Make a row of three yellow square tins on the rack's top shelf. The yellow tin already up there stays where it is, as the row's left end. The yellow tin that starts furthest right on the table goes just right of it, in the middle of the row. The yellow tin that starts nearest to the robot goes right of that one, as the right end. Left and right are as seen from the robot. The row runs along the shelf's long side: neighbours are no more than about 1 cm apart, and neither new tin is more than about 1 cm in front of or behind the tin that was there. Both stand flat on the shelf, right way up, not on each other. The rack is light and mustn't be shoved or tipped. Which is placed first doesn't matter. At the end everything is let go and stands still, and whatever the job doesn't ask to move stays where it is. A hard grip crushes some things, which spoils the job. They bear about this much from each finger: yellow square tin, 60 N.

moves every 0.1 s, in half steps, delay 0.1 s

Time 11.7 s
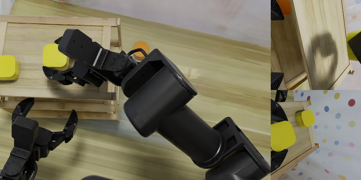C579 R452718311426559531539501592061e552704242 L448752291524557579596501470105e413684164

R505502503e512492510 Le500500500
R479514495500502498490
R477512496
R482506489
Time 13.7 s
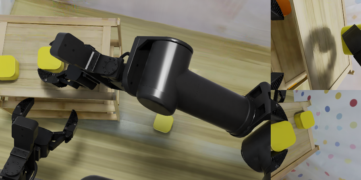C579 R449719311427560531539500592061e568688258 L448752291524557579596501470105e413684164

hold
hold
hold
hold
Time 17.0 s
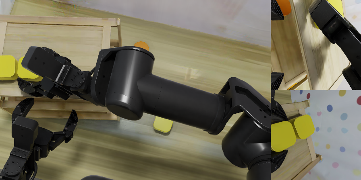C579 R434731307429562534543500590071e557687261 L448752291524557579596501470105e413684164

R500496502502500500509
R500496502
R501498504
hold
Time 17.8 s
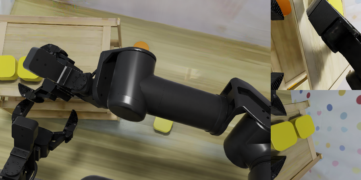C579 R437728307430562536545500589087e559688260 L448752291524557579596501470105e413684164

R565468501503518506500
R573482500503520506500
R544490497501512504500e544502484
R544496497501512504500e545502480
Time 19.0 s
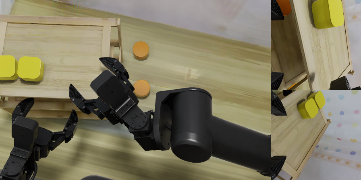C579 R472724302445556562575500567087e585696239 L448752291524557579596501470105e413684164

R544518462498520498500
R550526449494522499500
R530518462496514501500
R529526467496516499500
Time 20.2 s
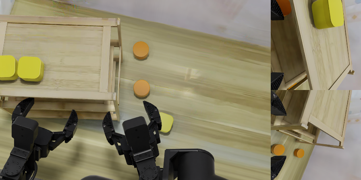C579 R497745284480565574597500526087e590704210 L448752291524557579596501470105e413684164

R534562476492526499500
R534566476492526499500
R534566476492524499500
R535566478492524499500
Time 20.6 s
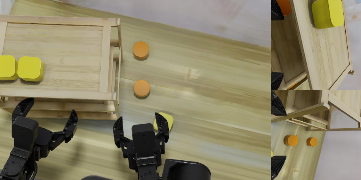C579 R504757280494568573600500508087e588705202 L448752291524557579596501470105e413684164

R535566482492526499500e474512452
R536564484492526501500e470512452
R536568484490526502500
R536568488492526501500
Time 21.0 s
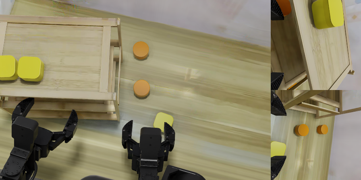C579 R511770277507572569600500490087e583707195 L448752291524557579596501470105e413684164

R533562490494524501500
R521542492496516501500
R516534497496512501500
R514534502498512502500
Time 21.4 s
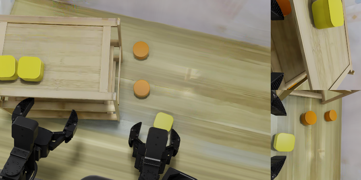C579 R517780275516575565597500476087e579709191 L448752291524557579596501470105e413684164

R516534501498512500500e475506484
R514528500498510500500e475506484
R510522500496508501500
R510518500498506500500
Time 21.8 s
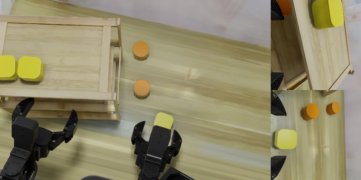C579 R519786275520576562595500470087e575710189 L448752291524557579596501470105e413684164

R507514503500506500500
R506514501498506500500
R504512501498506502500
R506512501
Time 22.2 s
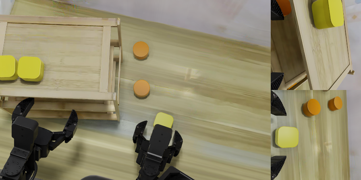C579 R521789276522576561594500466087e573711189 L448752291524557579596501470105e413684164

R504510499500504500500
R504504499
hold
hold
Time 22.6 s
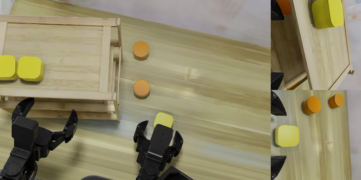C579 R521791276523577560594500465087e572711189 L448752291524557579596501470105e413684164

hold
R506514509500500500490
R507526515500500500490
R507524517500502500492
R504520513
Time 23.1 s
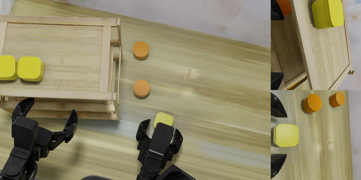C579 R522794277523577560593500464079e571711190 L448752291524557579596501470105e413684164

R504518513
R504516511
R504512511
R504512510
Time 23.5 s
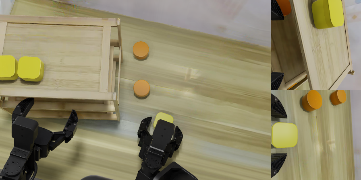C579 R523797279523577560593500464078e570712191 L448752291524557579596501470105e413684164

R504512510
R501510508
R501508508
R501504504
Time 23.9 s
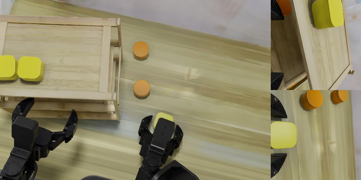C579 R524799280523577560593500464078e569712192 L448752291524557579596501470105e413684164

hold
hold
hold
R498500502500500500464
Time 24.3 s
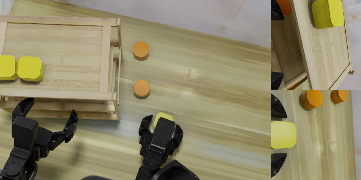C579 R524800281523577560593500464078e569712192 L448752291524557579596501470105e413684164

R498500502500500500464
R500500502500500500472
R500500500500498500488
R500500500500498500488
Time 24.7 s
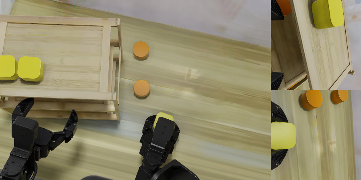C579 R524800281523577560593500464054e569712193 L448752291524557579596501470105e413684164

R502500500500500500488
R497470509500492500490
R493440517500484500490
R489416540500472500490
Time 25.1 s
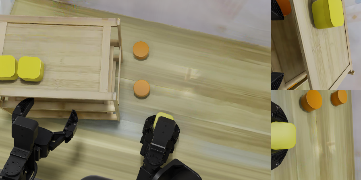C579 R523796282521577560595500468054e572712194 L448752291524557579596501470105e413684164

R483412554500464502490
R485410567504462501490
R485416567504462499490
R483420566502462500490
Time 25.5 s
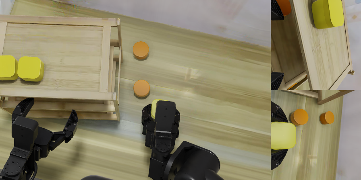C579 R520781291505578562600500492054e583708202 L448752291524557579596501470105e413684164

R483422566502462500490
R487422567504462499490
R487422565504462499490
R488420561506462499490
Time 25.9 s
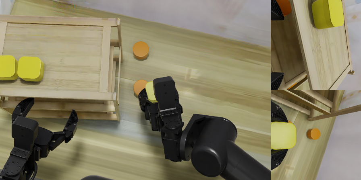C579 R515767301486578560598501521054e591702215 L448752291524557579596501470105e413684164

R486418559506462499490
R487416553504462499490
R484410551506462499490
R485406545506464499490
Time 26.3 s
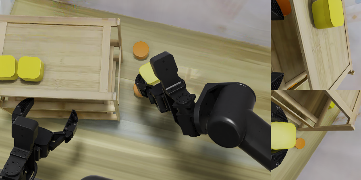C579 R511751311469578555588502548054e596693229 L448752291524557579596501470105e413684164

R480402536506464501490
R474402525506462501490
R468404516506462501490
R452418504506464501490
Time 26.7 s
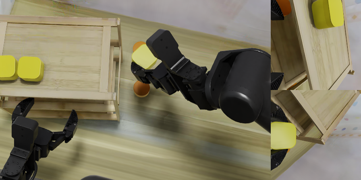C579 R506733315454576546571501570054e598683241 L448752291524557579596501470105e413684164

R438430494504462501490
R430454483502464500490
R433472487502470500490
R438486482500474500490
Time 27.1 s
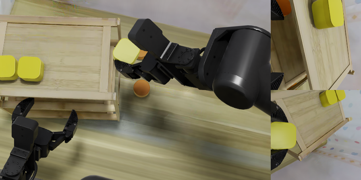C579 R493721314443574534551500586054e595676252 L448752291524557579596501470105e413684164

R439496486500476498490
R433502485502476498490
R428504482500474498490
R457504487500484498490
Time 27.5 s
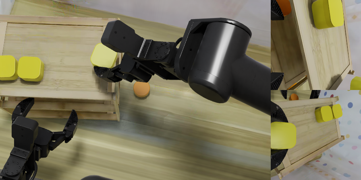C579 R480720310438575523535500594054e588673259 L448752291524557579596501470105e413684164

R456508493500486498490
R441514490500482498490
R430514483500478498490
R455512487500484498490
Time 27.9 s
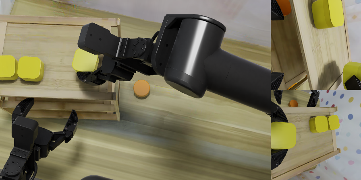C579 R469722308436576515523500597054e580671264 L448752291524557579596501470105e413684164

R464512494500488498490
R467514495500490498490
R464512494500490498490
R473512496502492498490
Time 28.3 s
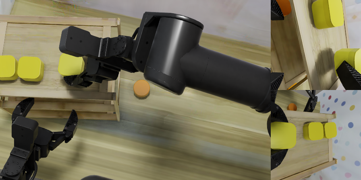C579 R461724306436576509514501599054e574669268 L448752291524557579596501470105e413684164

R479508497502492500490
R483508497500494500490
R486508498
R485506496500496500490
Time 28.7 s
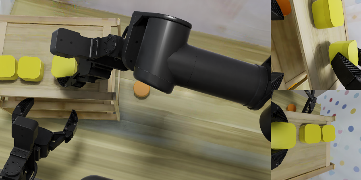C579 R457725306436577506510500600054e570668269 L448752291524557579596501470105e413684164

R486506498500494500490e489486508
R488506498e490486510
R492504499
R496502499
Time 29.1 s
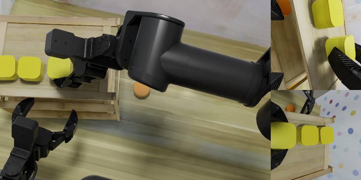C579 R455726305436577505507500600054e568667270 L448752291524557579596501470105e413684164

hold
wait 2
R494506501500498500490
R488510500
R492508499
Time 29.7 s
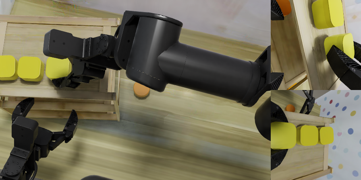C579 R454727305436577504507500600054e567667271 L448752291524557579596501470105e413684164

R493508497
R494512499
R491514497
R492514499
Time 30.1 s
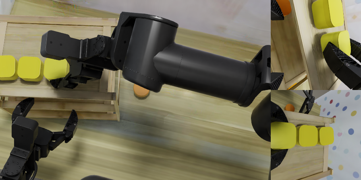C579 R452729305436577504506500600054e566667271 L448752291524557579596501470105e413684164

R492512499
R496508499
R498504498
hold
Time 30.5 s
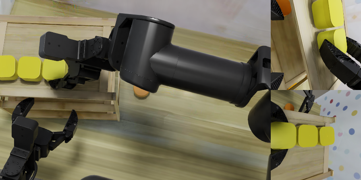C579 R451730305436577504506500600054e565668271 L448752291524557579596501470105e413684164

hold
R500502498500498500534
R500502498500498500534
R500502500500500500528
R500500500500500500511
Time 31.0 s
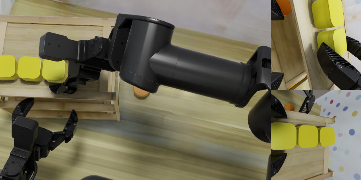C579 R451731305436577504506500600080e565668271 L448752291524557579596501470105e413684164

hold
hold
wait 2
R508476501
R514452500
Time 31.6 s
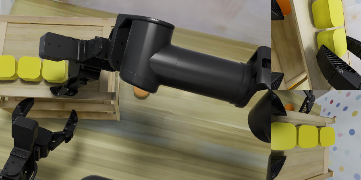C579 R451730305436577503506500600087e565668271 L448752291524557579596501470105e413684164

R521432505
R523428504
R521434505
R517444503
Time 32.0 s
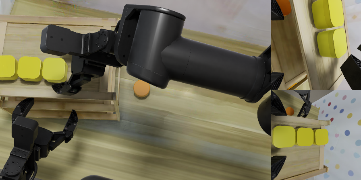C579 R455718305436577503506501600087e568663272 L448752291524557579596501470105e413684164

R511468502
R505488503
hold
hold
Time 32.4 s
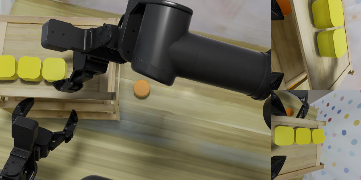C579 R456713305436577504506500600087e570660272 L448752291524557579596501470105e413684164

hold
hold
hold
hold
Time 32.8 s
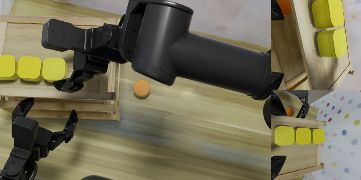C579 R456713305436577504506500600087e570660272 L448752291524557579596501470105e413684164

hold
hold
hold
hold
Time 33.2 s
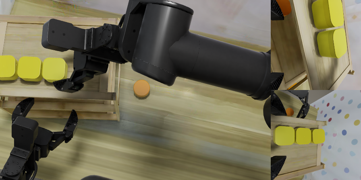C579 R457713305436577504506500600087e570660272 L448752291524557579596501470105e413684164

hold
hold
hold
hold
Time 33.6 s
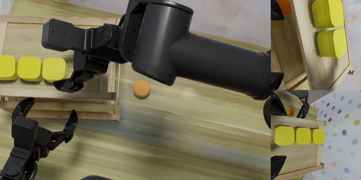C579 R457713305436577504506500600087e570660272 L448752291524557579596501470105e413684164

done
